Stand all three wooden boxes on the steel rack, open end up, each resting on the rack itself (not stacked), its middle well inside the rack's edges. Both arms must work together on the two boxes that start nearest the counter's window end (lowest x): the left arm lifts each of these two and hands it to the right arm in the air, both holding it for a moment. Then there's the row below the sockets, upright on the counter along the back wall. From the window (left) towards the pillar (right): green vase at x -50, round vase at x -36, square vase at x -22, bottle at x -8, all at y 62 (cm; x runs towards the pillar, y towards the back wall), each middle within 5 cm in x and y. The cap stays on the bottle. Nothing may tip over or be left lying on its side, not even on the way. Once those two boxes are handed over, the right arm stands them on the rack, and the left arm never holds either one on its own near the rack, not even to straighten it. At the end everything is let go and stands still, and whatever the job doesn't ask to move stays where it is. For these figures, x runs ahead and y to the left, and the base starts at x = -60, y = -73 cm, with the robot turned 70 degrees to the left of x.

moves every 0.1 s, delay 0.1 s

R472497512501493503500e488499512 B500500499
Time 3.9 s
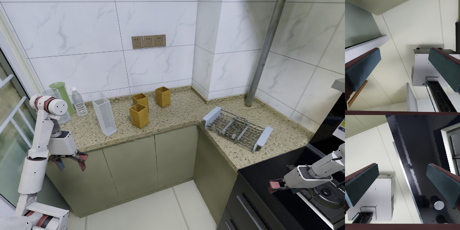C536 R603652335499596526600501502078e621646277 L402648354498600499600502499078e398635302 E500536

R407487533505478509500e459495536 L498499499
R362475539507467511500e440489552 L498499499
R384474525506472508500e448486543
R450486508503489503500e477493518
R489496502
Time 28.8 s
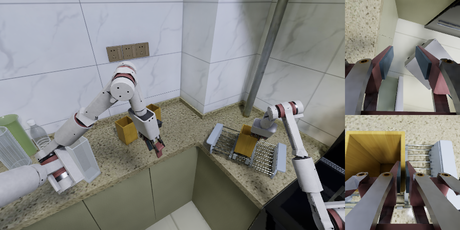C536 R610652401529583548586500449006e614635297 L486619349514598513571499429039e413599327 E500536

R500504499500500500536
R500501500500500500536
R501500500500500499528
R501500500500500499510
hold
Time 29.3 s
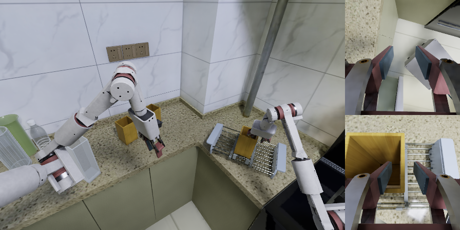C536 R610652401529583548586500448040e614635297 L486619349514598513571499429039e413599327 E500536

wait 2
R499495498
R497489496
R497487497
R498487497
R498489497
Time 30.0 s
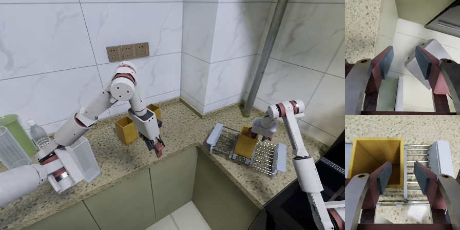C536 R610647399530582548585500448040e614634298 L486619349514598513571499429039e413599327 E500536

R498489497
R497488496
R497487496e493497505
R498487497e493497505
R497489497
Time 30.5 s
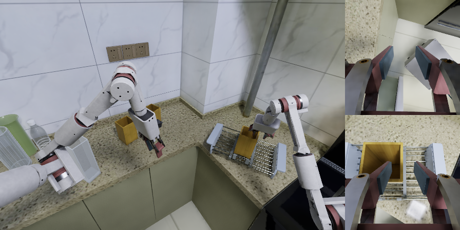C536 R608640397530582548585499448040e613633300 L486619349514598513571499429039e413599327 E500536

R499494499
hold
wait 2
L500501503e498500500
L500504514499501499500e494500500
L499509528499501497500e489500501
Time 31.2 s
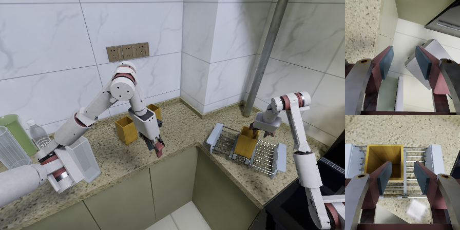C536 R608639397530582548586499448040e612632301 L487620353516598512569497428039e411598327 E500536

L495513541499500496500e485499501
L489517554499499496500e482497501
L482520564499499495500e480496501
L471522571501499495500e477496500
L461524575503498496500e476495500
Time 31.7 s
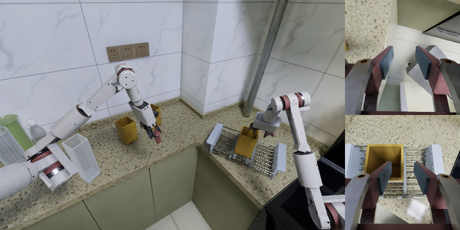C536 R608639397530582548586499448040e612632301 L478630386526596512568491428039e401597327 E500536

L451525575504498496500e476495499
L444525572506498497500e477496498
L438525563506497499500e479496498
L439523553505497499500e481495498
L445519542505498500500e484496498
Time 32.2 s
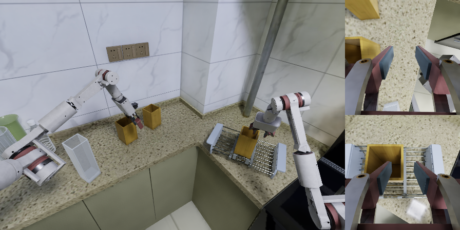C536 R608639397530582548586499448040e612632301 L452642419530593523570495429039e392595327 E500536

L457514529504498501500e489497499
L474509516e494498499
L491503505e498499500
hold
hold
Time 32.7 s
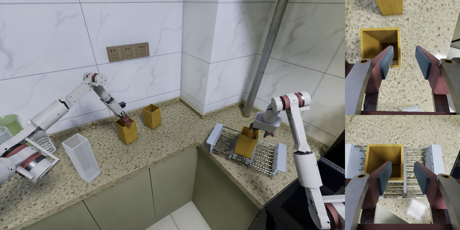C536 R608639397530582548586499448040e612632301 L439646427529592527572498430039e388594326 E500536

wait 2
L500506501
L500512502
L500515501500499500500
L500515501
L500511501
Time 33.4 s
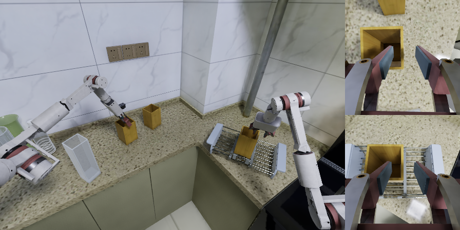C536 R608639397530582548586499448040e612632301 L438651429528592528573498431039e388595326 E500536

L499510501
L500513502500499500500
L500514501
L500513501
L500511501e506507498
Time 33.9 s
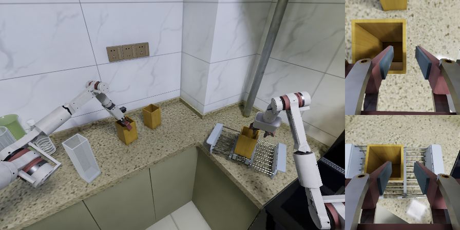C536 R608639397530582548586499448040e612632301 L438657430528592528573499432039e389598325 E500536

L501506500500499500460e505506499
L502502499500499500460
L500500500500500500473
L500500500500500500493
L500500500500500500495
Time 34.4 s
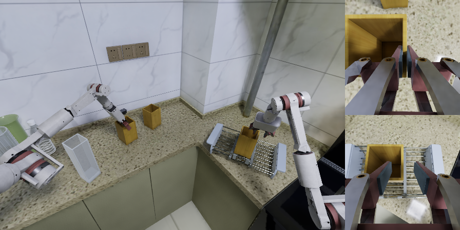C536 R608639397530582548586499448040e612632301 L438658430528592529574499432006e390599325 E500536

L500500500500500500495
L500501500500500500495
L500495500
L500488500
L500486500
L500486501
L500485501
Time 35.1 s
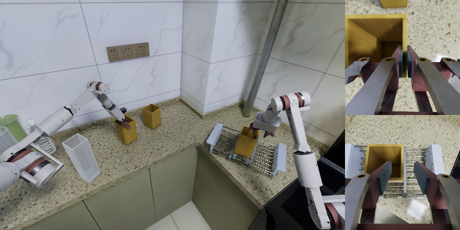C536 R608639397530582548586499448040e612632301 L438654429527592528574499432006e390597326 E500536

L500485501
L500488501
L500494501
hold
hold
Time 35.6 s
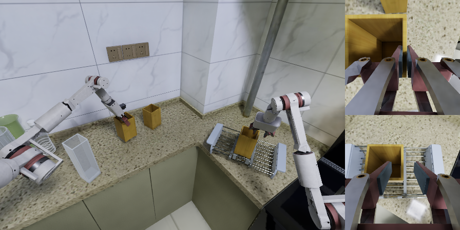C536 R608639397530582548586499448040e612632301 L438650429527592528574499433006e390596326 E500536

hold
L506500495500503500495e501501500
L521501482499511501495e503505499
L540502465498521502495e507509498
L553503448498530502495e509513497
L563503431498538501495e511518495
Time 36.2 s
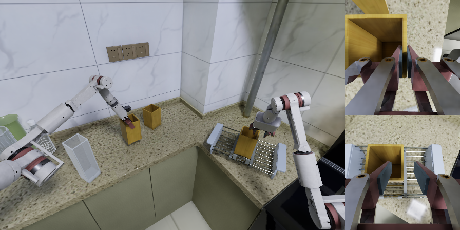C536 R608639397530582548586499448040e612632301 L453649416532593518550499414006e392598326 E500536

L562502418498543501495e512519494
L558500409499546500495e513520493
L549499404499547499495e513520493
L537496407499546498495e513519493
L525496414499542498495e512517493
